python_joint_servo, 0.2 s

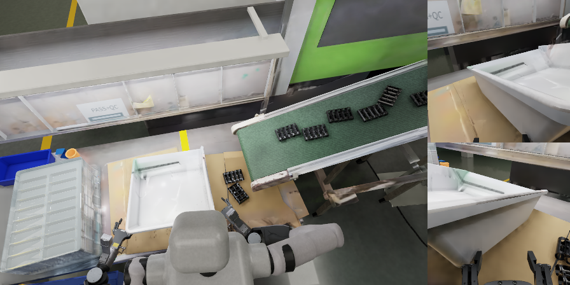R joints 29 62 -101 -118 28 -22 -43, 316 -62 93, 79 58 -21, 61 -79 8, 67. L joints 52 16 -37 -104 -25 -15 -47, 267 396 91, 91 -30 -28, -34 -94 -9, 67. Camera -98 -19 1334, 54 -4 -84, -9 -100 -1
right.servo_j([0.511, 1.090, -1.767, -2.056, 0.493, -0.385, -0.755])
right.gripper.move(0.067)
left.servo_j([0.908, 0.286, -0.641, -1.809, -0.441, -0.270, -0.825])
left.gripper.move(0.067)

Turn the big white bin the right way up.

right.servo_j([0.535, 1.074, -1.756, -2.032, 0.545, -0.389, -0.702])
right.gripper.move(0.070)
left.servo_j([0.873, 0.307, -0.603, -1.809, -0.415, -0.233, -0.810])
left.gripper.move(0.070)
